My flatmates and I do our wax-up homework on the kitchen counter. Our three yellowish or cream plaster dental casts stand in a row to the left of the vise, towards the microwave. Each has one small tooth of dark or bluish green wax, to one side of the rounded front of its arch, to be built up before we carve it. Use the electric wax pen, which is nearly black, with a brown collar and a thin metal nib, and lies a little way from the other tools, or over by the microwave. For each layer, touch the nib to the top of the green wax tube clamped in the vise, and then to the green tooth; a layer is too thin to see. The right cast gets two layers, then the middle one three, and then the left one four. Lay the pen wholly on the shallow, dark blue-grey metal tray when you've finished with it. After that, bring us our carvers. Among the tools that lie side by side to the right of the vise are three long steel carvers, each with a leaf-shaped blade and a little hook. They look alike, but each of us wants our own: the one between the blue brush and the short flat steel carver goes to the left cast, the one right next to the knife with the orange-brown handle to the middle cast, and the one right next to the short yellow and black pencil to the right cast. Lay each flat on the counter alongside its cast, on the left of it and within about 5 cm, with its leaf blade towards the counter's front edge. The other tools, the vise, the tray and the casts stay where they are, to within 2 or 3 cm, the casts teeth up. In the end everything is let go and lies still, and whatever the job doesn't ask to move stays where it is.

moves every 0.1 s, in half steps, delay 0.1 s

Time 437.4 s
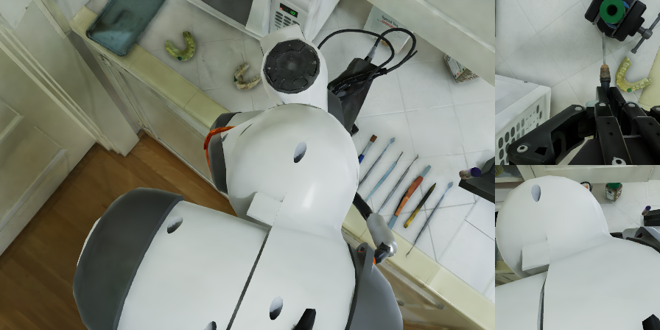C576 R528737339515596524457529414009e500594249

R506518482
R502516488
R499514492
R494508496
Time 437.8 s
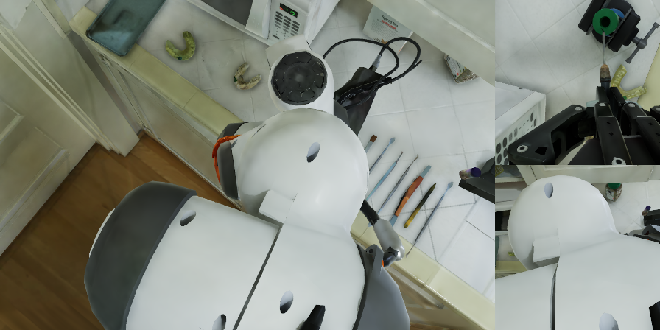C576 R530740337515596524458528414009e501595250

R495502498
R493500499
R493500499
R493500499
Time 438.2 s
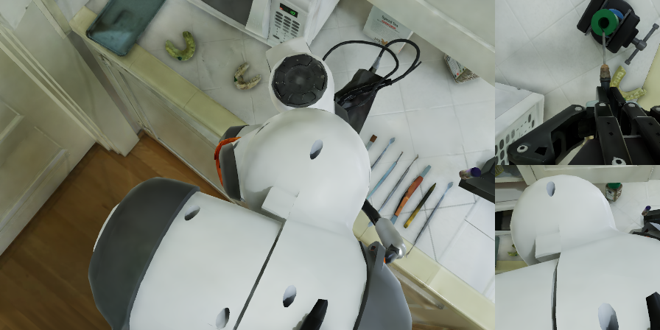C576 R530740337515596525459529414009e501595251

R495500498
R495500498
R495500498
R495500498
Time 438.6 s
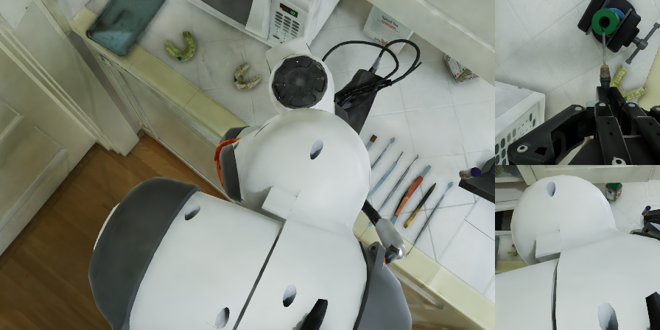C576 R530740337515596525459529414009e501595251

R495500498
R497500497
R497500497
R497500497
R489486500
R483470505
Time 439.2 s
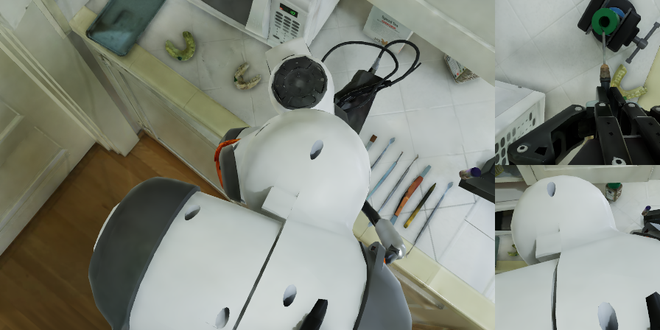C576 R529740337515596526459529414009e501595251

R458470520
R441474531
R414488547
R390500564496504495491
